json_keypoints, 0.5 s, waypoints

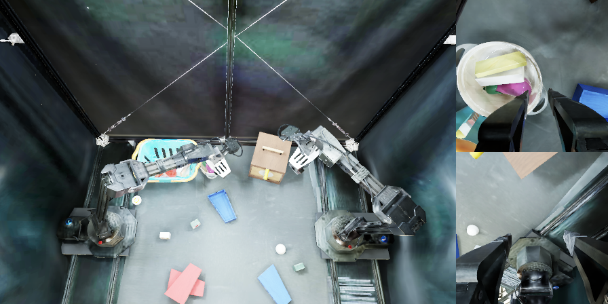R 208 -280 253, -3 -2 -100, 67 -74 0, 61. L 259 40 83, 12 -16 -98, -78 -62 1, 22. Camera -222 7 1252, 43 -1 -90, 1 -100 2
{"right": {"points": [211.9, -277.6, 373.3, 180.6, -250.4, 253.6, 235.5, -310.5, 253.2]}, "left": {"points": [245.3, 59.4, 200.6, 242.6, 27.0, 83.2, 275.8, 53.2, 82.8]}}

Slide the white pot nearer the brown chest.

{"right": {"points": [211.8, -277.9, 373.4, 180.4, -250.3, 253.7, 235.6, -310.7, 253.2]}, "left": {"points": [245.3, 49.4, 175.6, 251.0, 14.5, 58.9, 280.2, 45.2, 58.9]}}
